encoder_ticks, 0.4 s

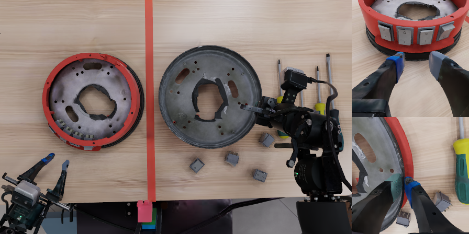R joints 21 41 -21 66 61 -10 -64, 314 -260 78, 23 17 -96, -22 -95 -22, 5. L joints 20 -50 38 71 -34 -5 -43, 203 205 68, 83 -45 -34, -47 -88 1, 29. Camera 296 -39 808, 0 -4 -100, -2 -100 4
2288,2518,1813,2804,2738,1933,1315,5,2276,1483,2485,2852,1658,1986,1556,29

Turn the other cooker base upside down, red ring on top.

2209,2613,1859,3028,2734,1927,1348,0,2276,1483,2485,2852,1658,1986,1556,28
